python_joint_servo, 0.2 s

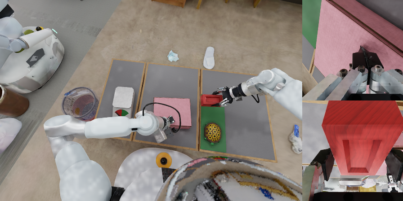R joints 47 34 -100 82 -133 -3 60, 474 -238 401, -5 52 -85, -100 -10 0, 62. L joints 15 -43 49 -125 39 18 51, 336 -35 340, 32 -51 -80, -41 68 -60, 0. Camera 129 67 1183, 36 6 -93, 14 -99 -1
right.servo_j([0.813, 0.590, -1.751, 1.433, -2.322, -0.051, 1.041])
right.gripper.move(0.062)
left.servo_j([0.258, -0.748, 0.863, -2.190, 0.681, 0.306, 0.894])
left.gripper.move(0.000)

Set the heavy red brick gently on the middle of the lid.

right.gripper.move(0.045)
left.servo_j([0.248, -0.743, 0.854, -2.205, 0.664, 0.309, 0.924])
